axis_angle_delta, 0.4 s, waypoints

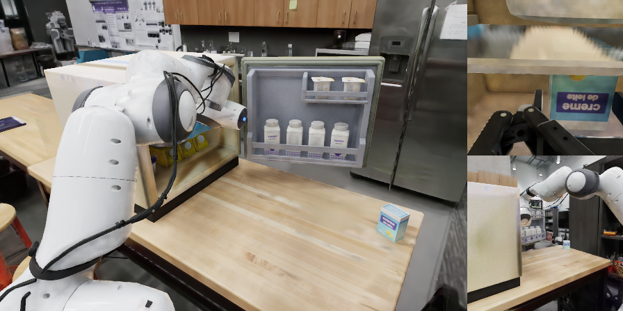R 719 422 329, 16 99 7, -99 16 0, 73. Camera -130 -322 622, 78 44 -44, 47 -88 -4

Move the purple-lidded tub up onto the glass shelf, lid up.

position: -2.0 -8.3 -0.5; rotation: -0.93 0.32 0.16 1.0; gripper: 7.3
